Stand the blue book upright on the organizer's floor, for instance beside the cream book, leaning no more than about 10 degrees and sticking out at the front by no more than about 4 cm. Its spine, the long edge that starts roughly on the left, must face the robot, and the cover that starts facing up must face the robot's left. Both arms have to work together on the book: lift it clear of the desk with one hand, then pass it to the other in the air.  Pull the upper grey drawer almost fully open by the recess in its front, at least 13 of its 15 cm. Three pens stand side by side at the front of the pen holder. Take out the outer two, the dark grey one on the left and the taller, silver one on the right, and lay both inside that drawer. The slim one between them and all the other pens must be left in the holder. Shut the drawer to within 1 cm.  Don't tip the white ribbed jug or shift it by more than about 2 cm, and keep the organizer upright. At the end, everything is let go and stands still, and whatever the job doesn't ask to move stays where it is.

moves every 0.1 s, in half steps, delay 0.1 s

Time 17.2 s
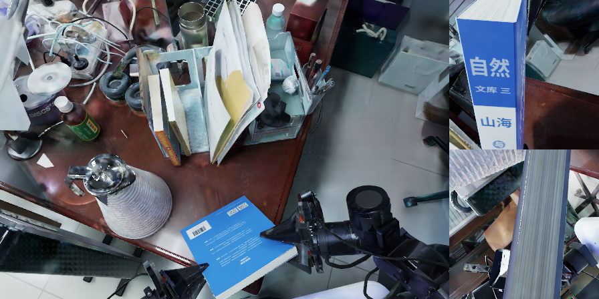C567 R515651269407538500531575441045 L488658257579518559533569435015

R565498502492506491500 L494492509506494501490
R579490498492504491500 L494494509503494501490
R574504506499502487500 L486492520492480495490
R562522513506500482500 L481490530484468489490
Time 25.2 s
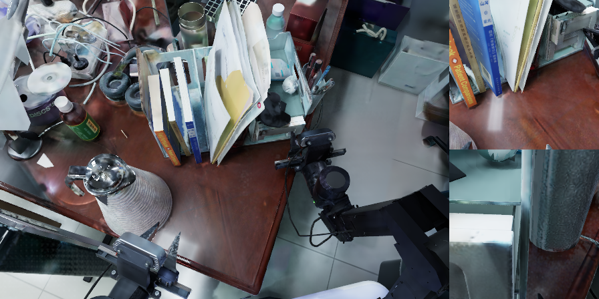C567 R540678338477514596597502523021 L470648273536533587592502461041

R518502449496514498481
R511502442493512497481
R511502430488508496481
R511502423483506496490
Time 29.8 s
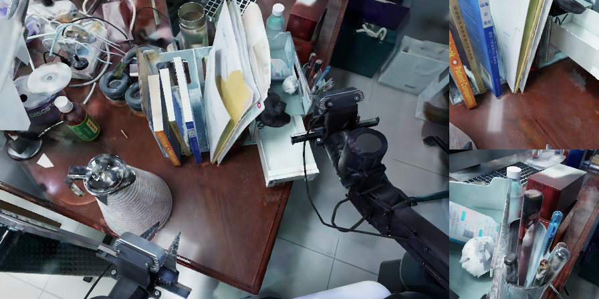C567 R545646343484522596598493518020 L470648273536533587592502461041

R495508534
R493504528
R495504519
R498504515
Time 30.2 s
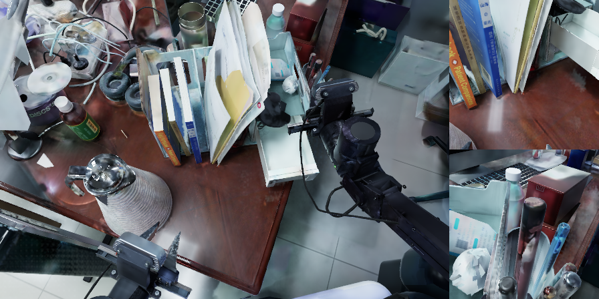C567 R544647348483522596598493518020 L470648273536533587592502461041

R499502510498500501481
R499502506498500501481
R498504501498500501491
R497506499498500501491
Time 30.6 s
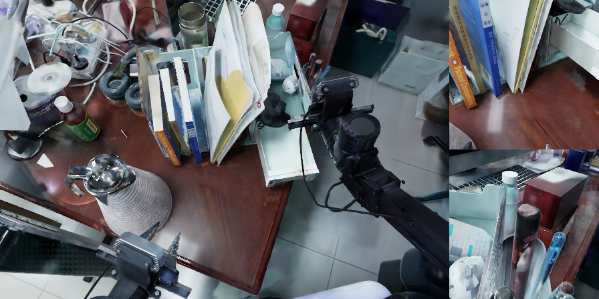C567 R545646350484522596598493518010 L470648273536533587592502461041

R498506501498500501491
R498506501
R500504500
hold
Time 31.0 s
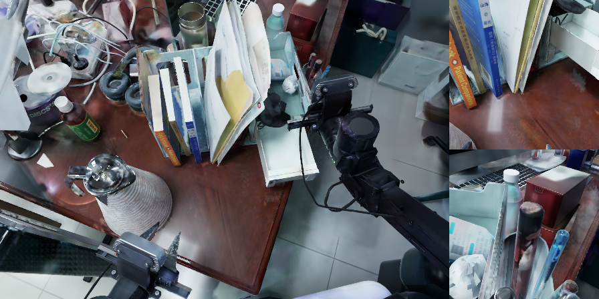C567 R545647350484522596598493518010 L470648273536533587592502461041

hold
R499488498
R499474494
R498442489
R497416488
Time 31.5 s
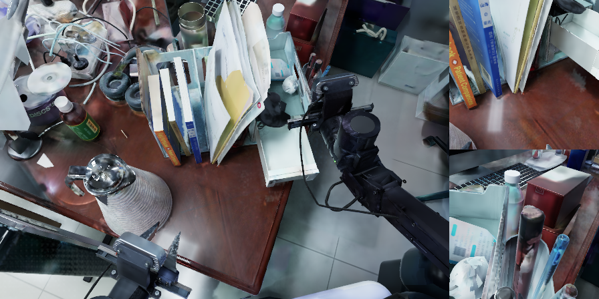C567 R544643349483523596598494519010 L470648273536533587592502461041

R496392482499500498491
R496384474497500495491
R487410459492492475491
R479442447486482455491
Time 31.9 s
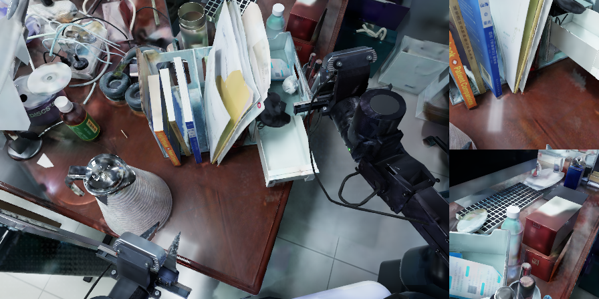C567 R542620345482522596598491520010 L470648273536533587592502461041

R470492429477466425491
R468522417474454404491
R465544409473440395491
R468554409473430392491
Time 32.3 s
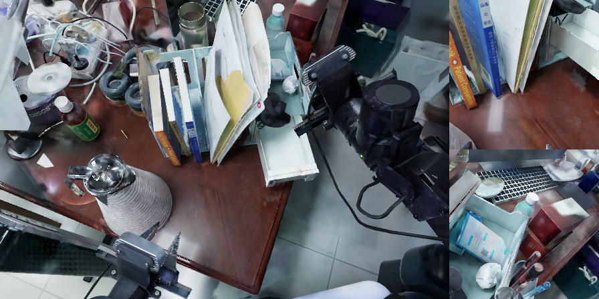C567 R535619331474545586573451548010 L470648273536533587592502461041

R475564414475422398491
R478570418475416403491
R483582423477404409491
R486588424476392411491
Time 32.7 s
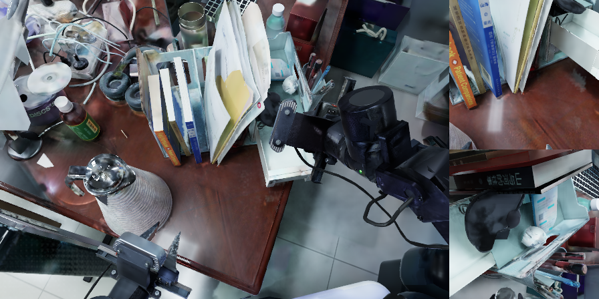C567 R530630317471573562504436577010 L470648273536533587592502461041

R492592434476386423491
R498592440475386433491
R504594453475384447491
R509596464473382456491
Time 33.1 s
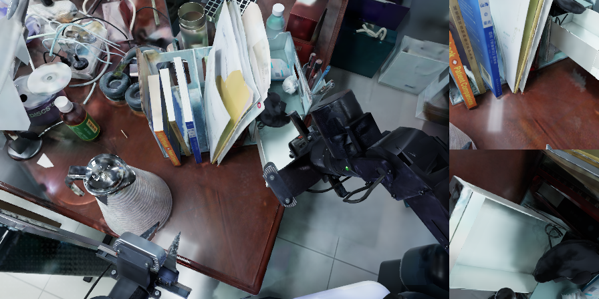C567 R529646307473592529431461561010 L470648273536533587592502461041

R512590488477400470491
R513580506482420478491
R511562529494452490491
R510550543500474496491
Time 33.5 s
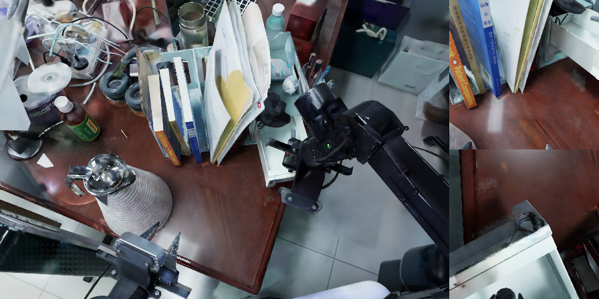C567 R532662309479598506405478523010 L470648273536533587592502461041

R508544544508488498491
R507546538512494497491
R505546527517496497491
R506546525521498496491
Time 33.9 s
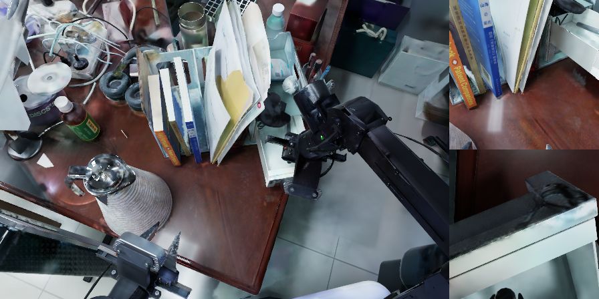C567 R533672318479597514404477517010 L470648273536533587592502461041

R508530516517498497514
R505514511512498497513
R506506501503498498510
R505502497
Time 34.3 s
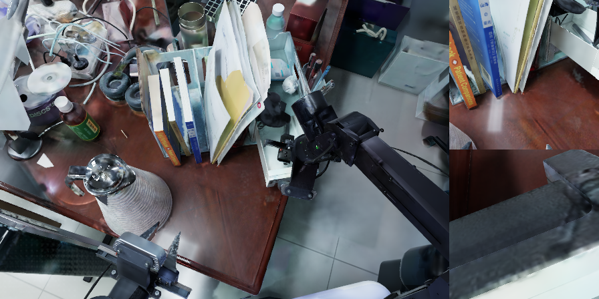C567 R533675321479596521404476515021 L470648273536533587592502461041

R505502492
R505500492
R505500492
R505502492
R505502492
R504502495
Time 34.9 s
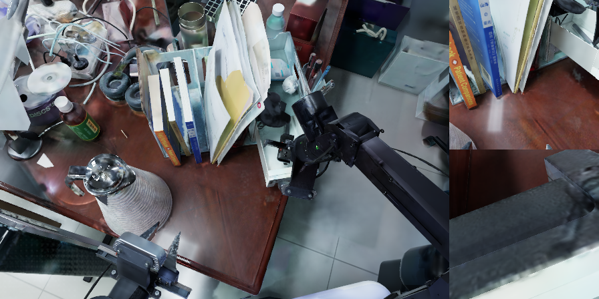C567 R533675320480596521404476515021 L470648273536533587592502461041

R502500496
hold
hold
hold
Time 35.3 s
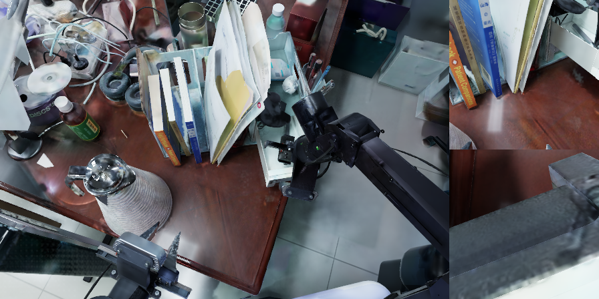C567 R533675320480596520404477515021 L470648273536533587592502461041

hold
R507482503
R515462505
R521438511504518507496
R524428513507532512500
R523434514511560526500
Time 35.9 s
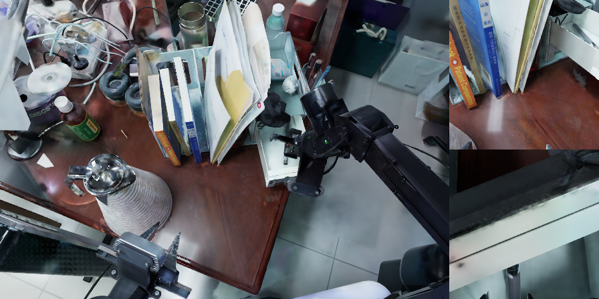C567 R537665321479595525406474522018 L470648273536533587592502461041

R520444518513580537500
R520452525515596552500
R518452533520604563500
R518454536520602570500
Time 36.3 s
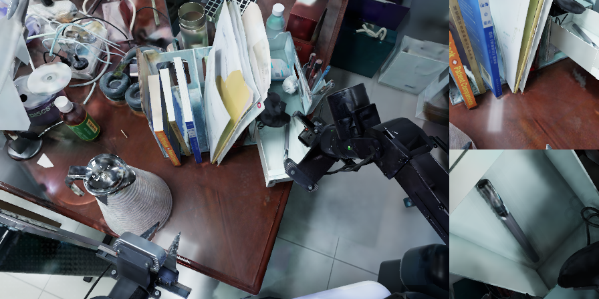C567 R541657323475585546439449561018 L470648273536533587592502461041

R518452541518596576500
R518456541517588581500
R517458539519584585500
R518458541520580593500
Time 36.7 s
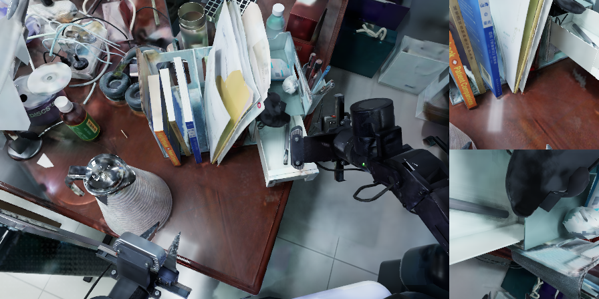C567 R545651329473565571516431570018 L470648273536533587592502461041

R522456543521578602500
R521456541523568606500
R521458539524560607500
R522462536526554611500
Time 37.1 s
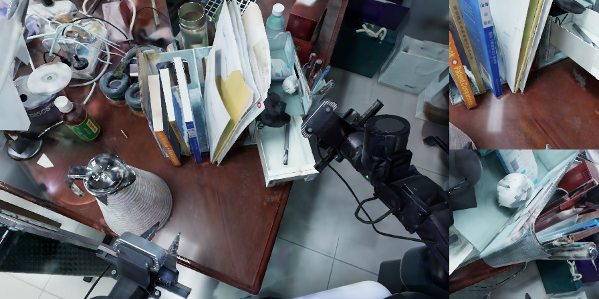C567 R549647334475544586572450547018 L470648273536533587592502461041

R522464536526548615500
R519468531525536602500
R515470524524528584500
R508474514517516551500
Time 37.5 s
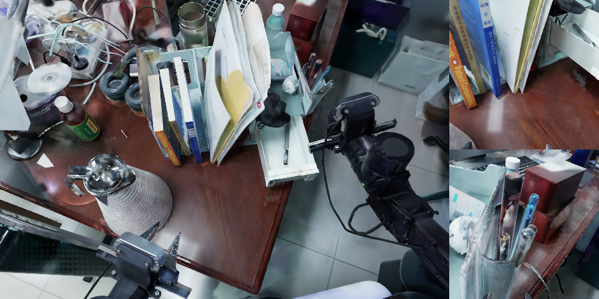C567 R553645339480520596598498521018 L470648273536533587592502461041

R505478509510508524500
R501482506508502509500
R499488506506500506500
R498488504505500504500
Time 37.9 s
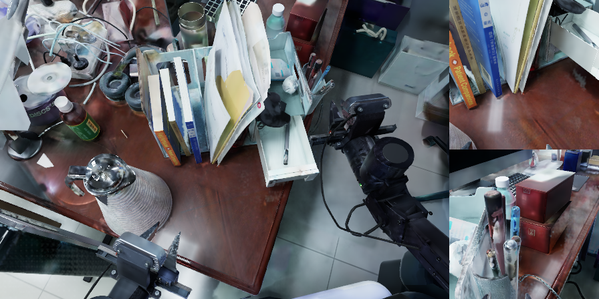C567 R553644340481516597598506518018 L470648273536533587592502461041

R498490504
R499492503
R499494503
R498494501
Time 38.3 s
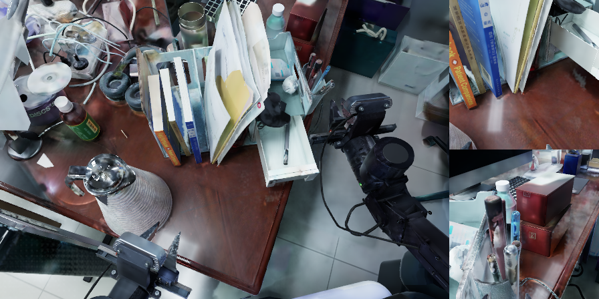C567 R553643340481514597598507518018 L470648273536533587592502461041

hold
hold
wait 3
R499502510
R496504521
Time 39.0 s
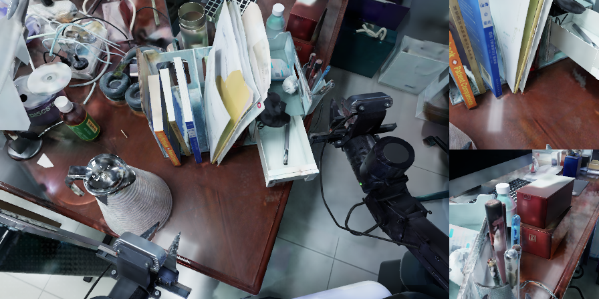C567 R553643341481514597598507518018 L470648273536533587592502461041

R494506529
R493504535503500501500
R494500532
R495500526
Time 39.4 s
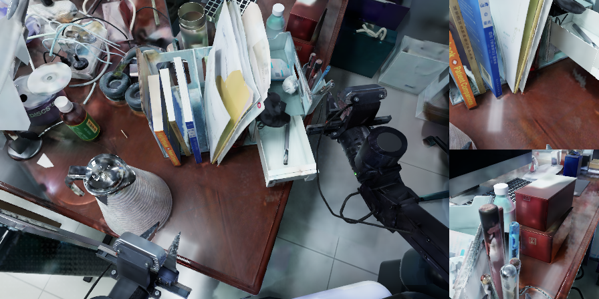C567 R552644347482514597598507517018 L470648273536533587592502461041

R495498519
R497500514
R498500508500500500482
R499498503500500500482
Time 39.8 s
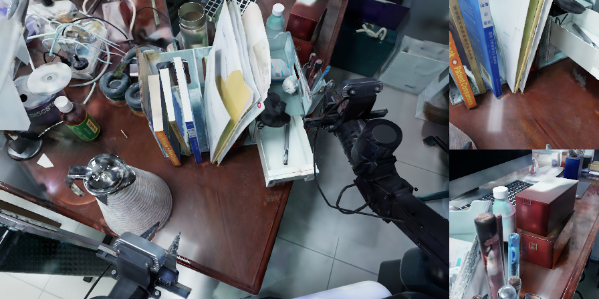C567 R552644349482514597598507518009 L470648273536533587592502461041

R500500500500500500492
R500500500500500500492
R500500500500498500492
hold
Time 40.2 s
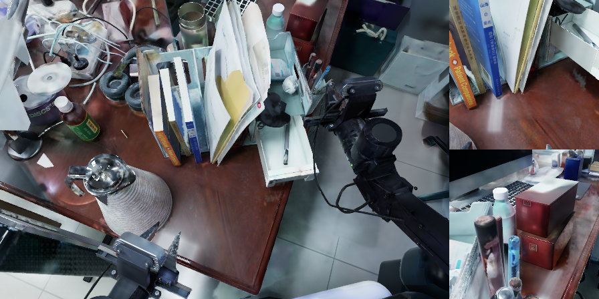C567 R552644350482513597598507518009 L470648273536533587592502461041

hold
hold
hold
R501488497
R503474493
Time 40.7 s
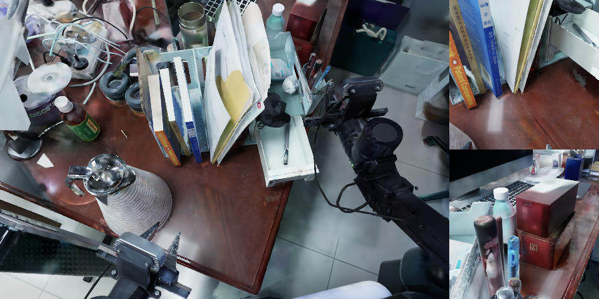C567 R552644350481514597598507518009 L470648273536533587592502461041

R506446487
R508428483
R511408479
R513400476
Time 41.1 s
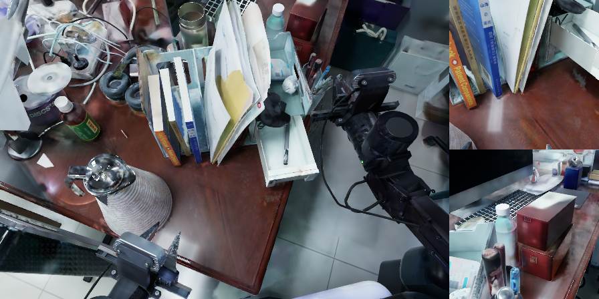C567 R553630347481512597598508518009 L470648273536533587592502461041

R505416459491494482492
R499442444486488466492
R484492428478476438492
R472530416474466420492
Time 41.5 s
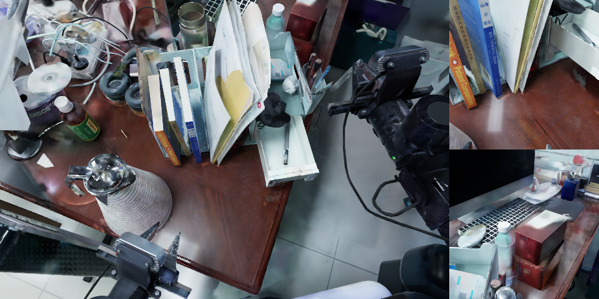C567 R553615338478519596597492524009 L470648273536533587592502461041

R459560406473450402492
R456570402475440394492
R456576405477430394492
R458578409479422398492
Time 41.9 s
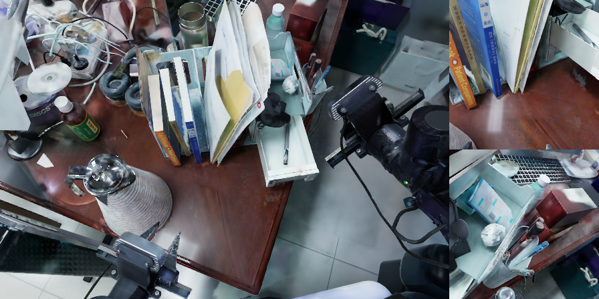C567 R544626319466554577554444563009 L470648273536533587592502461041

R459578422481418408492
R460578431484416416492
R461580440485408422492
R460580442484400425492
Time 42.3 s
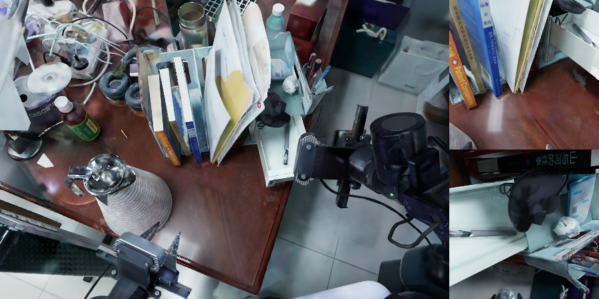C567 R537637308464576555493439579009 L470648273536533587592502461041

R460578454482396433492
R463574462482396441492
R465574477481394450492
R467576485480390456492
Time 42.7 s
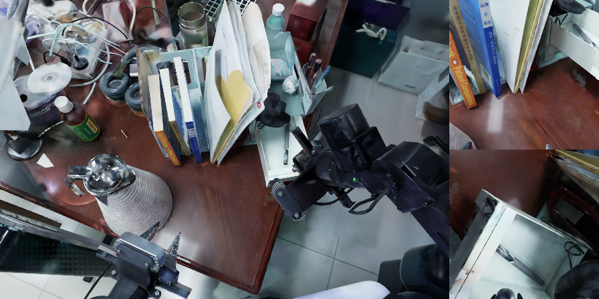C567 R529650303470592525428461558009 L470648273536533587592502461041

R478570506483412468492
R489562521488432477492
R500550535497462488492
R509546541500482493492
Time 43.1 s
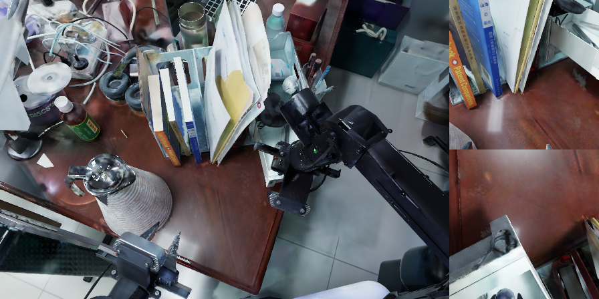C567 R526662308478597507405477522009 L470648273536533587592502461041

R509544541509494495492
R509548537514496496492
R507544526517498494492
R506538522518498496492
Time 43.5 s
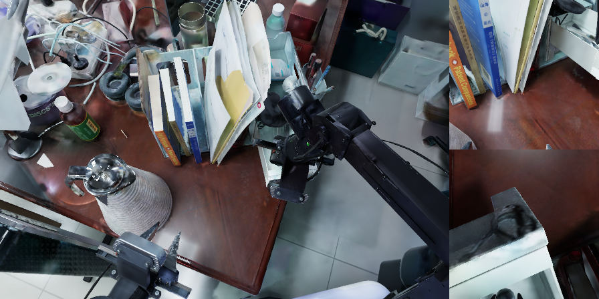C567 R527672317480597516404477518009 L470648273536533587592502461041

R507524515514500496514
R506516506508500498514
R506508499503498498511
R506504494
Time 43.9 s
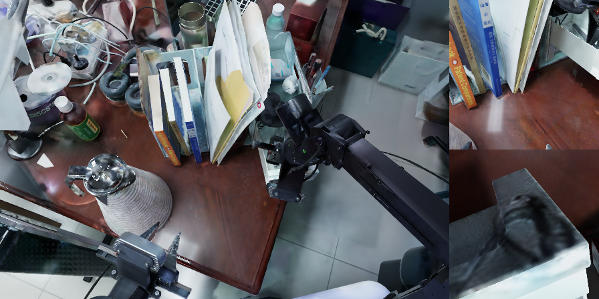C567 R527674319480596522404476517022 L470648273536533587592502461041

R505502492
R505502492
R506502491
R506502491
R505504492
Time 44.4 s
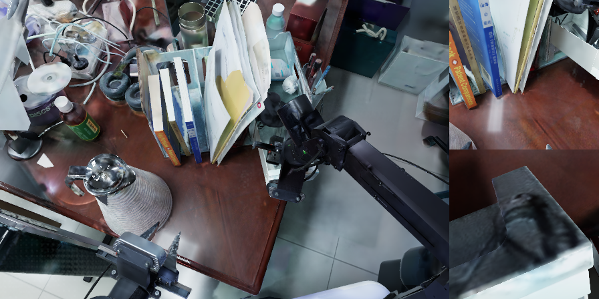C567 R527674319480595522404476516022 L470648273536533587592502461041

R503504493
R502502496
R502502496
hold
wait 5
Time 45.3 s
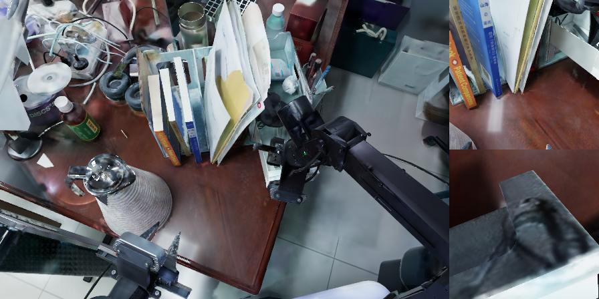C567 R528674318481596521404477516022 L470648273536533587592502461041

R507480503
R513460506
R528440499502518503478
R540432492505534509478
R550442479510564517490
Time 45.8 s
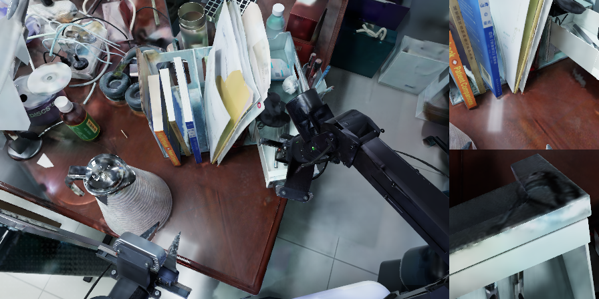C567 R533666317482596523406476524000 L470648273536533587592502461041

R555458471513586525500
R550472467516604537500
R543474471520614548500
R529476478521612557500
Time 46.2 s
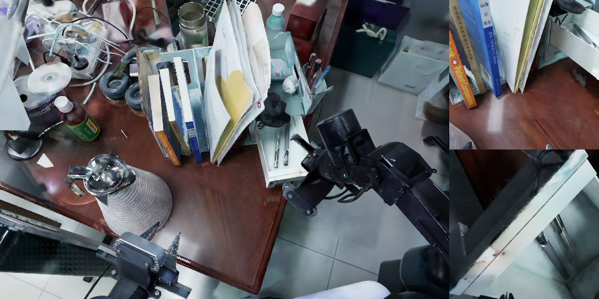C567 R543660308484590541440458568000 L470648273536533587592502461041

R520478483522606562500
R508484486521604572500
R502488487523604580500
R491492494523598587500
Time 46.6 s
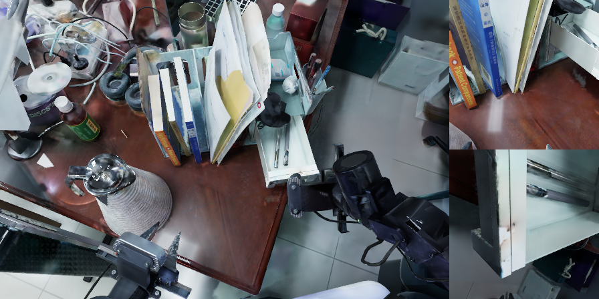C567 R546659302486578561509440579000 L470648273536533587592502461041

R485492498521590588500
R475494501520586598500
R470498504522586604500
R465504508521576602500
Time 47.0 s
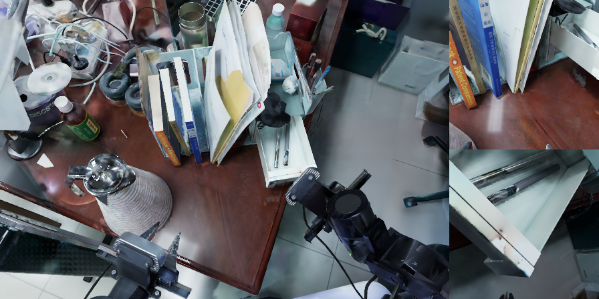C567 R543662299485563576574456551000 L470648273536533587592502461041

R462506511520568598500
R468514520521550581500
R474522526524536563500
R481520526524520539500
